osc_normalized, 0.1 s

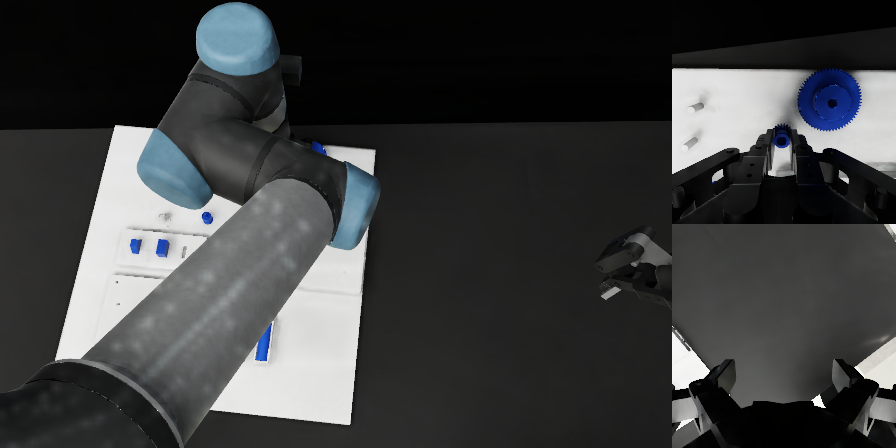R 337 -254 309, 1 -2 -100, -65 -76 1, 85. L 612 106 45, 0 0 -100, -12 -99 0, 14. Camera 224 19 848, 36 -1 -93, -2 -100 0

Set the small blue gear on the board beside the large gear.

[0.000, 0.000, 0.000, 0.000, 0.000, 0.000, -1.00, 0.002, -0.003, -0.004, 0.000, 0.000, 0.000, 1.00]
